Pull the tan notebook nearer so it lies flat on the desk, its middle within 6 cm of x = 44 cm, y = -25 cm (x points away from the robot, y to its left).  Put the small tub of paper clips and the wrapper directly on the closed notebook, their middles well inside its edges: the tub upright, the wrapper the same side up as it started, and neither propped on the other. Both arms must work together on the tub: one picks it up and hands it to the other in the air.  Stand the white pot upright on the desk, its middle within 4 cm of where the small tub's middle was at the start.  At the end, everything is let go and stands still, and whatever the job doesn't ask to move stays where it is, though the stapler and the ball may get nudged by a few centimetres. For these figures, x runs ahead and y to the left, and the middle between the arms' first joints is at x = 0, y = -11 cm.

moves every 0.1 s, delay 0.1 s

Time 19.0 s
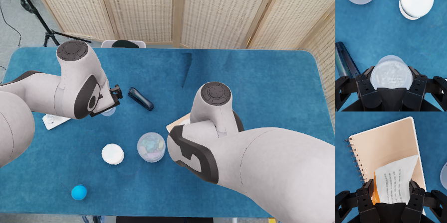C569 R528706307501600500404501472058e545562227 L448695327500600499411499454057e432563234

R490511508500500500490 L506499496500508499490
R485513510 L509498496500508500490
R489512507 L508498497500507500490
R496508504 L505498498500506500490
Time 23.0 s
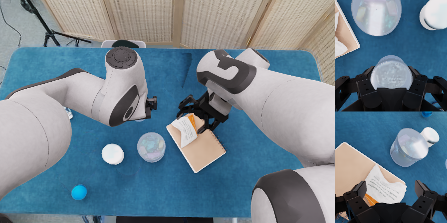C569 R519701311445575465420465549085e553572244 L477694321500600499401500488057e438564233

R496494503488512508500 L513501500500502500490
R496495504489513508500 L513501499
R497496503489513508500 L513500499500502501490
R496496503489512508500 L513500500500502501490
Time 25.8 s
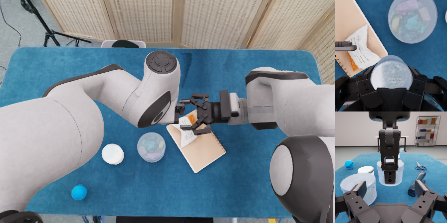C569 R510692318401516500500501600085e564581254 L498694319500600499400500500057e443566237

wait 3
R491501500
R482502500
R477503501
R481503501
R488502501
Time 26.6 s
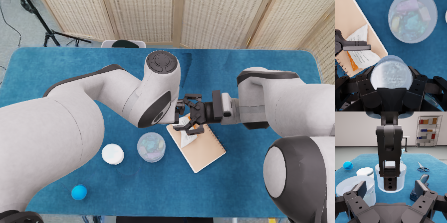C569 R504692318401516499499501600085e562581254 L498694319500600499400500500057e443566237

R493501500
R492502500
R492502500
R491502500
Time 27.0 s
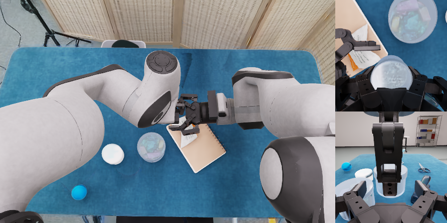C569 R500693318401516499499501600085e560581254 L498694319500600499400500500057e443566237

R495501500
R495501501
R494501501
R494502500
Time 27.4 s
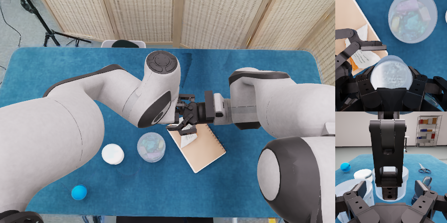C569 R498693318401516499499501600085e560582255 L498694319500600499400500500057e443566237

R496502500501501500460
R499501501501501500460
R499501500500501500460
R499500500500501500460
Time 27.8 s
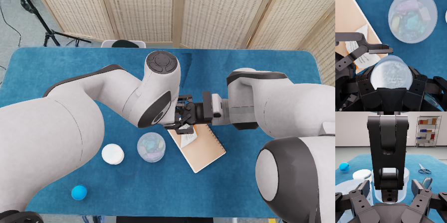C569 R497693318401516499499500600069e559582255 L498694319500600499400500500057e443566237

R499500500500501500460
R499500500500500500460
R499500500500500500460
R499500500500500500460
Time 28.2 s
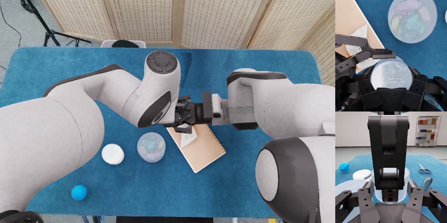C569 R497693318401515500500501600055e559582255 L498694319500600499400500500057e443566237

R499500500500500500460 L500500500500500500514
R500500500 L500499500500500500514
L501498500500500500514
L500498499500500500508
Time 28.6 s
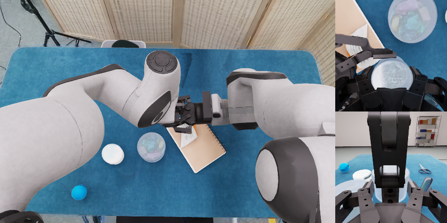C569 R496693318401516499500501600055e559582255 L498694319500600500400500500067e443566236

L499483499
L499469499
L499472498
R510501495500497500490 L497477497499500500514
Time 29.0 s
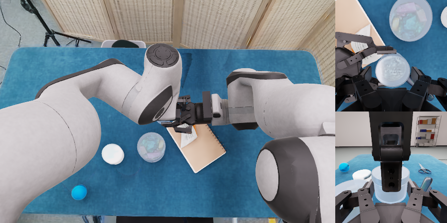C569 R497694318401516500500501600055e559582255 L499686319499600500400499500071e443564233

R519503489500493499490 L497478498499500499514
R529504485501491499490 L486483492500500499510
R530504486501490499490 L477497484
R528504484500490499490 L471517479
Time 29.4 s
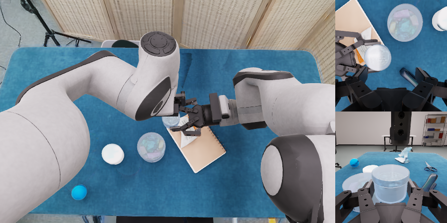C569 R505695314402517491491500600055e562583255 L495678317499600500400499499085e442561226

R527504485500490499490 L473518483
R528504485500490499490 L474512483
R529504485500490499490e501508506 L474512482
R529504485500490499490e499508506 L473514482
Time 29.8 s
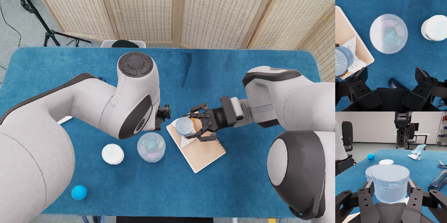C569 R517696307404519477477500597055e565585257 L484684310500600499400500499084e440558221

R527504484500490499490 L473514483
R527504484500489499490 L474513483
R529503485500490499490 L474513483
R529508486500491499490 L473513483
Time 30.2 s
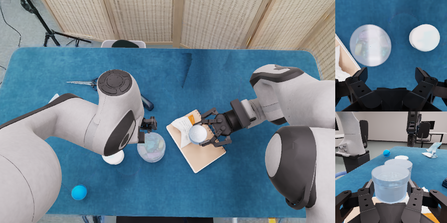C569 R528698300409520464463500593055e566588259 L473690303500600499400500499084e438557216

R526513486500491500490 L473513483
R519522489500494500490e499520513 L473513482
R513525494e497520513 L476512483
R506517497 L484508489
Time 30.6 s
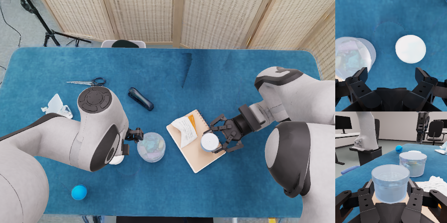C569 R538707294413521455455500589055e568593262 L461697295500600499400500499084e437556213

R502509499 L488505492
R503507501 L488505493
R504509500 L485507491
R503510499 L488506493
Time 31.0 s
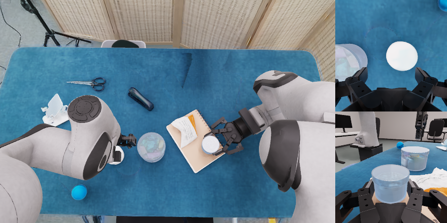C569 R539710294413520455454500589055e568597264 L456699292500600499400500499084e436555212

R502506500 L493503495
R501504501 L494502496
R501504501 L493502495
R501506500e494506504 L492503495
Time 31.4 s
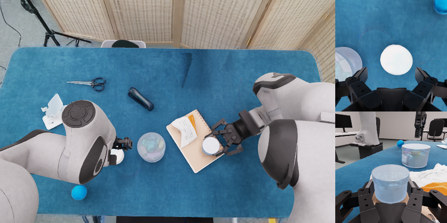C569 R539712294413520455454500589055e568599265 L454700291500600499400500499084e436555212

R500506500e493506504 L493503495
R500505500 L493503496
R500502501 L495502497
R502501501 L498500499
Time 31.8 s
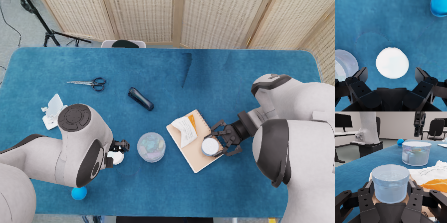C569 R539714294413520455454500589055e567600266 L452701289500600499400500499084e436555211

hold
hold
hold
hold
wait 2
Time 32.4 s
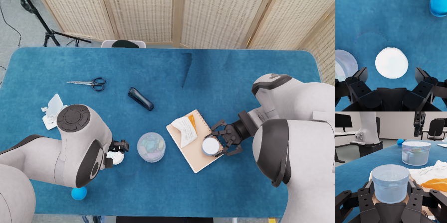C569 R540714294413520455454500589055e567601266 L452701289500600500400500500084e436555211

hold
hold
R500501500500500500531 L499510500
R500501500500500500531 L499520500
R508493504500500500531 L500529501
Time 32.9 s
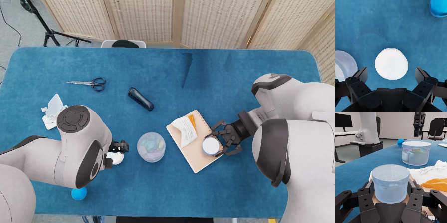C569 R540714294413521455454500589058e567601266 L452703289500600499400500500084e435556213

R514484508500500500524 L500529502
R522476512500500500515 L500520503
R522476510499500501507 L499513503
R516482507 L500508502
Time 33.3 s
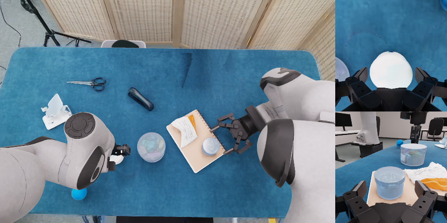C569 R546709297413522456454500589085e569600265 L452713289500600499400500500084e434559225

R512487505 L501506501
R509488505e498499500 L501506501
R509488504e497499500 L500505501
R508490504 L500504501
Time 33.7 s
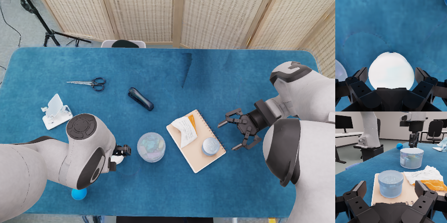C569 R552703300413521455454500589085e571599265 L452715289500600499400500500084e434560227

R505493503 L500503501
R503495502 L501502501
R503495502 L500502501500500500460
R504494501 L500502501500500500460
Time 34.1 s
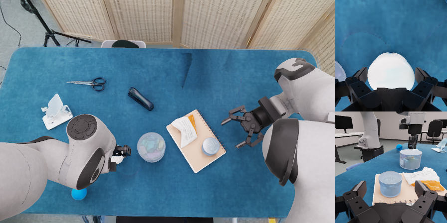C569 R554701301413521455454500589085e571599265 L452716289500600499400500500082e434561228

R505493502 L500502501500500500460
R506492502e497500501 L500500500500500500460
R503494501e494501501 L500500500500500500460
R500497500 L500500500500500500460
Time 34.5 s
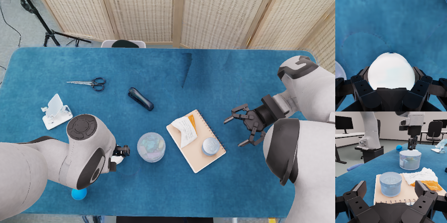C569 R556699302413521455454500589085e571599265 L452716289500600499400500500073e434561228

R498499500
hold
R500498500
hold
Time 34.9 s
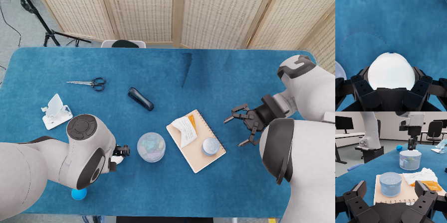C569 R556699302413520455454500589085e570600265 L452716289500600499400500500073e434561228

hold
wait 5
L499488504
L498477508
L494471517
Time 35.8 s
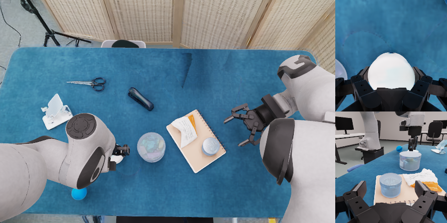C569 R556699302413520455454500589085e570600265 L451712290500600500400500500073e434560226

L492476522
L490488529
L490495532
L489500533
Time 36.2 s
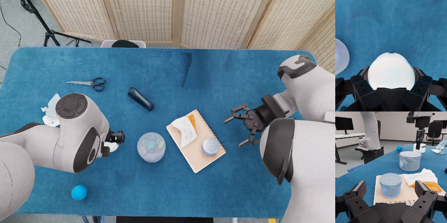C569 R556699302413520455454500589085e570600265 L448704301501600500400501500073e433559223

L489502534
L488501534
L488501534
L488501534
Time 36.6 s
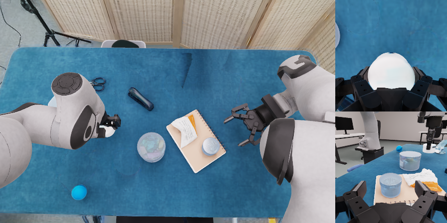C569 R556699302413520455454500589085e570600265 L444705313501600500400501500073e430562231

L488500534
L490507530
L492512523
L494514516
